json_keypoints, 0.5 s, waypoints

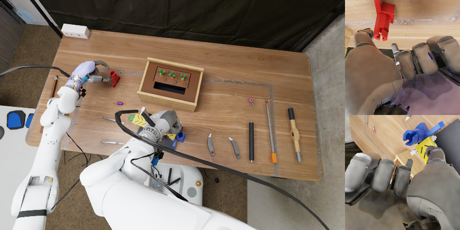R 454 -27 236, -14 -49 -86, -95 31 -2, 37, tips -65 -136 231, -61 -183 232, -30 -142 132, -10 -145 128, 10 -152 121. L 744 312 80, 22 -45 -86, 91 42 1, 46, tips -59 146 217, -59 204 218, -24 158 120, -4 160 116, 15 166 107. Camera 337 -46 882, 26 2 -96, 8 -100 0
{"right": {"points": [470.3, 31.4, 339.2, 481.0, -36.1, 236.4, 426.5, -18.4, 235.2], "thumb": [-65.0, -136.5, 231.3], "index": [-61.2, -183.4, 231.7], "middle": [-30.1, -141.9, 132.0], "ring": [-9.5, -144.7, 128.3], "little": [9.7, -151.8, 120.8]}, "left": {"points": [717.2, 366.3, 183.9, 773.6, 325.6, 80.8, 714.1, 298.0, 80.0], "thumb": [-59.5, 145.7, 216.7], "index": [-59.3, 203.6, 218.4], "middle": [-24.4, 157.6, 119.7], "ring": [-3.6, 159.6, 116.1], "little": [15.4, 165.6, 107.5]}}

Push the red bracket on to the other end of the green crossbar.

{"right": {"points": [470.4, 31.3, 339.2, 482.2, -36.5, 236.5, 425.4, -18.2, 235.2], "thumb": [-64.9, -136.8, 231.3], "index": [-61.2, -183.3, 231.7], "ring": [-9.5, -144.7, 128.4], "little": [9.7, -151.9, 120.7]}, "left": {"points": [724.4, 351.7, 146.7, 774.2, 308.5, 43.1, 726.7, 287.0, 42.4], "thumb": [-57.2, 150.4, 215.9], "index": [-57.0, 198.1, 217.8]}}
